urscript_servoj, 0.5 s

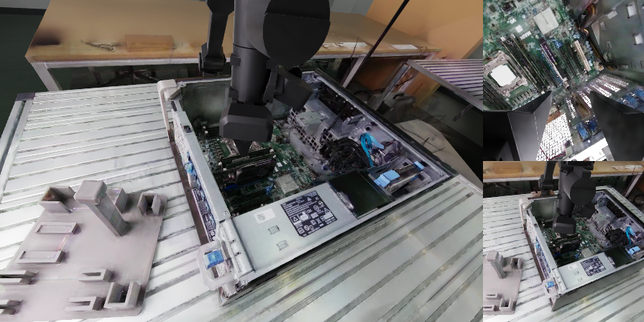R joints 20 126 129 -82 -1 -72, 431 162 170, 16 8 -98, 99 3 17, 48. Camera 678 157 398, -66 2 -75, -13 98 14
servoj([0.3540, 2.1943, 2.2455, -1.4372, -0.0204, -1.2544])
rq_move(113)

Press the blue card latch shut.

servoj([0.2656, 2.1604, 2.2544, -1.4157, -0.1248, -0.8240])
rq_move(108)
